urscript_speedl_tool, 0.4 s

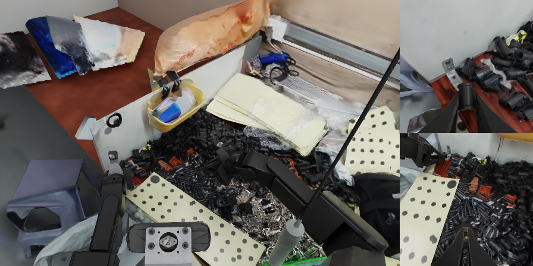R 47 726 553, -73 57 36, 45 0 90, 5. L -261 824 594, -15 60 79, 98 -1 19, 21. Camera 855, 2 71 70, 100 -3 0

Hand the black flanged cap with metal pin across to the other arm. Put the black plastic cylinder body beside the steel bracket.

speedl(in_tool([0.003, -0.003, 0.001, 0.00, 0.00, 0.00]), a=5) # right
rq_move(255) # right
speedl(in_tool([-0.008, -0.006, 0.008, 0.00, 0.00, 0.00]), a=5) # left
rq_move(255) # left
